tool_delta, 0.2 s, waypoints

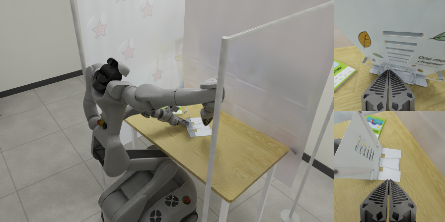R 246 1114 1485, -2 93 36, 97 -6 23, 2. L 140 1200 1603, 76 56 32, 39 0 -92, 0. Camera 1218, 0 56 83, 100 0 0

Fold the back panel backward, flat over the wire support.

R488484474502513497515 L492502500500497500500
